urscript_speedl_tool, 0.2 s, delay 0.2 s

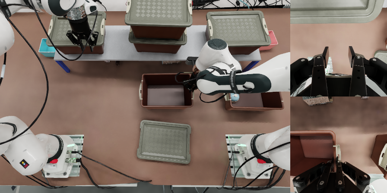R 234 902 345, -6 99 -13, 100 5 -2, 11. L -296 706 486, -6 96 -26, 100 5 -4, 40. Camera 1036, -2 95 32, 100 3 0

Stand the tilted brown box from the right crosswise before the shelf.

speedl(in_tool([0.000, 0.001, -0.018, 0.00, 0.00, 0.00]), a=5) # right
rq_move(151) # right
speedl(in_tool([-0.146, 0.158, 0.120, 0.00, 0.09, 0.04]), a=5) # left
rq_move(158) # left
